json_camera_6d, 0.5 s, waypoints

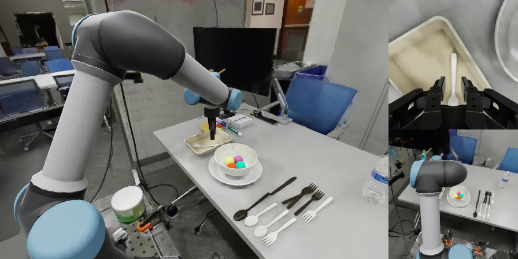R 90 26 968, 6 87 49, -1 49 -87, 26. Camera 575, -5 -87 -49
{"arm": {"position": [0.090, 0.026, 0.968], "rotation": [0.998, -0.043, -0.040, -0.014, 0.488, -0.873], "gripper": 0.026}}

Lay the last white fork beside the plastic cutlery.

{"arm": {"position": [0.103, 0.070, 0.992], "rotation": [0.998, -0.041, -0.039, -0.014, 0.490, -0.872], "gripper": 0.026}}
